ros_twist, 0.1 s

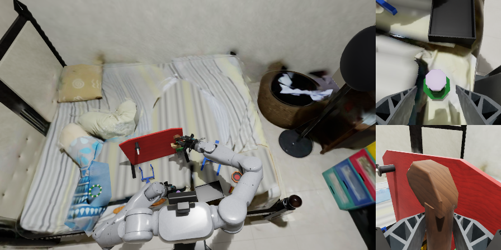R 548 13 354, 55 81 -21, 83 -56 0, 23. L 235 67 149, 12 -49 -87, -97 -24 0, 45. Camera -106 -20 1524, 55 -4 -84, -10 -99 -2

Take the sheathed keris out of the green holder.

right_twist: {linear: {x: -0.001, y: -0.005, z: 0.015}, angular: {x: 0.00, y: 0.00, z: 0.00}}
right_gripper: {position: 0.000}
left_twist: {linear: {x: 0.000, y: 0.000, z: 0.000}, angular: {x: 0.00, y: 0.00, z: 0.00}}
left_gripper: {position: 0.045}
